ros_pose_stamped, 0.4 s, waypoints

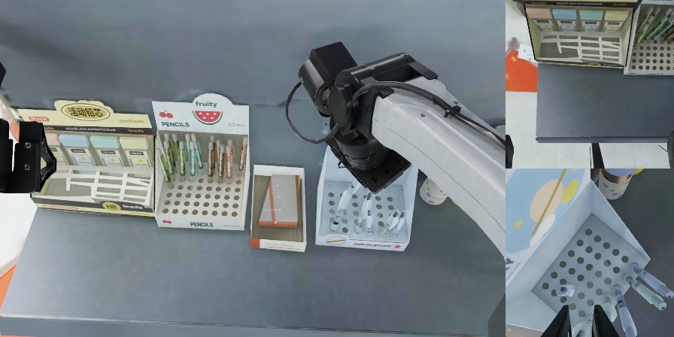R 375 -164 168, 29 -35 -89, -83 -55 -5, 17. L 276 287 324, 49 -2 -87, -1 -100 1, 98. Camera 10 16 706, 56 0 -83, 0 -100 0
right_pose: {position: {x: 0.3746, y: -0.1641, z: 0.1681}, orientation: {x: 0.855, y: -0.464, z: 0.216, w: 0.088}}
right_gripper: {position: 0.0173}
left_pose: {position: {x: 0.2758, y: 0.2870, z: 0.3239}, orientation: {x: 0.968, y: -0.003, z: 0.251, w: 0.007}}
left_gripper: {position: 0.0982}

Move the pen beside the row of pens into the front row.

right_pose: {position: {x: 0.3941, y: -0.1674, z: 0.1640}, orientation: {x: 0.902, y: -0.356, z: 0.243, w: 0.023}}
right_gripper: {position: 0.0169}
left_pose: {position: {x: 0.2758, y: 0.2870, z: 0.3242}, orientation: {x: 0.968, y: -0.003, z: 0.252, w: 0.008}}
